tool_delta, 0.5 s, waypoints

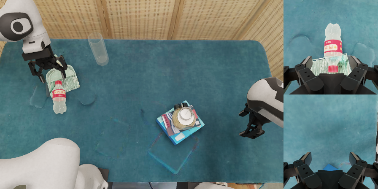R 400 748 167, -20 97 -15, -25 -20 -95, 80. L -382 774 374, 12 83 -55, -98 -1 -21, 80. Camera 871, 1 93 36, 100 -1 0

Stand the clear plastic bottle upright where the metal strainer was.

R500500500500500500501 L498506580498500501501
